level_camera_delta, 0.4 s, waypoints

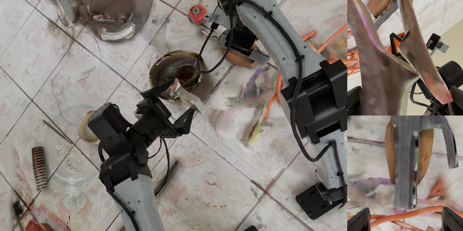R -54 722 334, -8 100 4, 51 0 86, 66. L -203 599 164, 50 49 72, -42 -59 69, 81. Camera 868, -34 92 19, 94 34 0

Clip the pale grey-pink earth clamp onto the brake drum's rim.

R500500500500500499499 L506490512522506488459
